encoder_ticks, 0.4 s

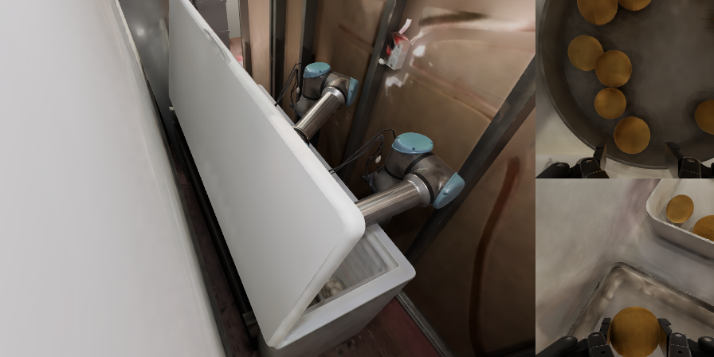R joints 116 10 77 -184 -111 -93, 503 -21 92, 24 -27 -93, -89 -45 -10, 50. L joints 86 10 83 -194 -94 -3, 549 334 79, 17 -10 -98, 7 99 -8, 63. Camera 769 695 1471, -31 -59 -75, -89 46 0
3373,2160,2927,-43,790,989,50,3024,2165,2996,-161,974,2010,63

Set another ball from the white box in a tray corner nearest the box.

3360,2203,2874,-38,792,976,9,3019,2215,2931,-145,975,2006,63
